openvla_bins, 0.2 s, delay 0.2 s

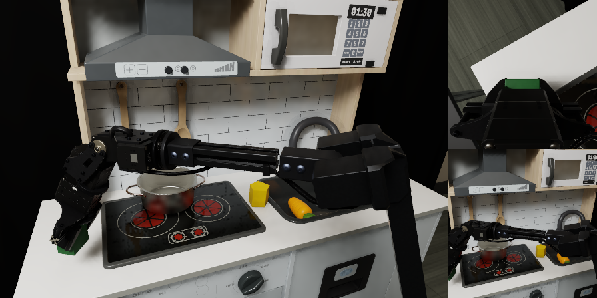R -215 118 423, -50 76 41, 16 -39 91, 36. Camera 419, 4 -92 -40

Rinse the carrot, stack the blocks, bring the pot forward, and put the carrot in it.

142 123 135 128 134 131 115
